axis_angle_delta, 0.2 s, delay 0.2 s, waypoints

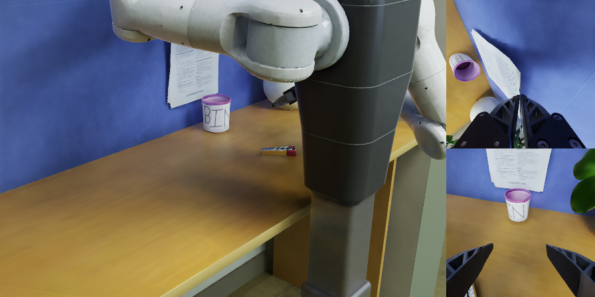R 356 -292 115, 78 25 -57, 29 -96 -2, 80. L 573 -131 362, 61 -52 -60, 70 -1 71, 1. Camera -519 888 572, 63 -67 -38, -73 -68 0

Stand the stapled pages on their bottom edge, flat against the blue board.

left position: -1.2 -2.4 -5.4; rotation: -0.39 0.05 -0.92 2.2; gripper: 0.0
